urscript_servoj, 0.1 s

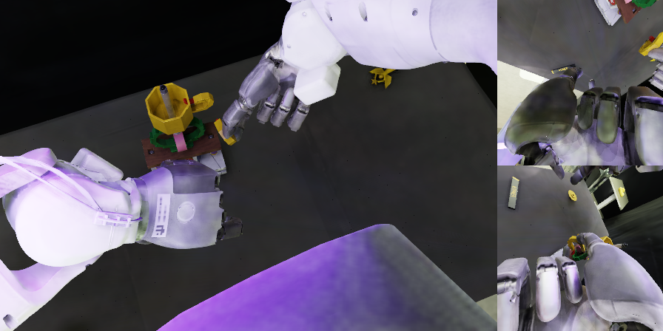R joints 129 -7 -76 76 49 33 -29, 460 -56 211, -38 82 -44, -17 40 90, 25, tips -29 -79 199, -25 -110 197, -14 -76 99, 6 -79 90, 22 -88 79. L joints 112 -47 -26 112 -135 -10 37, 350 24 222, 27 -17 -95, -20 -97 12, 26, tips -44 79 196, -41 114 196, -18 73 100, 1 74 93, 22 80 85. Camera 187 29 789, 35 -14 -93, -37 -93 0
servoj([2.2584, -0.1259, -1.3335, 1.3267, 0.8508, 0.5700, -0.5118]) # right
rq_move(187) # right
set_thumb([-0.029, -0.079, 0.199]) # right
set_index([-0.025, -0.110, 0.197]) # right
set_middle([-0.014, -0.076, 0.099]) # right
set_ring([0.006, -0.079, 0.090]) # right
set_little([0.022, -0.088, 0.079]) # right
servoj([1.9632, -0.8208, -0.4569, 1.9577, -2.3493, -0.1690, 0.6421]) # left
rq_move(185) # left
set_thumb([-0.044, 0.079, 0.196]) # left
set_index([-0.041, 0.114, 0.196]) # left
set_middle([-0.018, 0.073, 0.100]) # left
set_ring([0.001, 0.074, 0.093]) # left
set_little([0.022, 0.080, 0.085]) # left

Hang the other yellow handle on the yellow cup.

servoj([2.2767, -0.1463, -1.3190, 1.3698, 0.9049, 0.5555, -0.5181]) # right
rq_move(255) # right
servoj([2.0307, -0.7742, -0.5070, 1.9525, -2.3483, -0.2036, 0.6508]) # left
rq_move(187) # left
